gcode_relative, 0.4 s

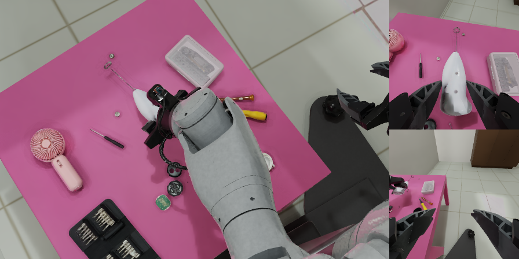R 253 -194 170, 80 14 -58, 15 -99 -3, 79. L 410 147 55, 48 17 -86, 32 -95 0, 47. Camera 81 246 1133, 24 -13 -96, -48 -88 0

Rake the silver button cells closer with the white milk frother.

T2 G91 G1 X22.7 Y-3.2 Z-7.3 A-0.1 B0.1 C-1.7 S4.3
